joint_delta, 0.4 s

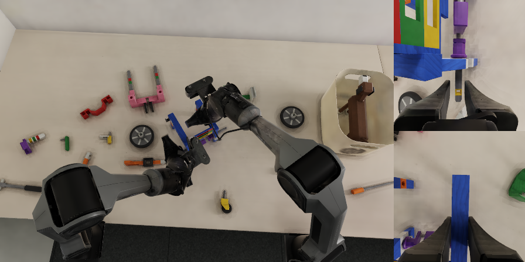R joints 37 117 -86 1 47 4, 364 -13 87, 23 16 -96, 54 -84 -1, 18. L joints -64 106 -46 57 36 -48, 251 69 40, 54 7 -84, -72 -47 -50, 18. Camera -3 0 878, 37 2 -93, 6 -100 0

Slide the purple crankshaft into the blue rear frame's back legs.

R500500500500503499482 L498498504509493487499
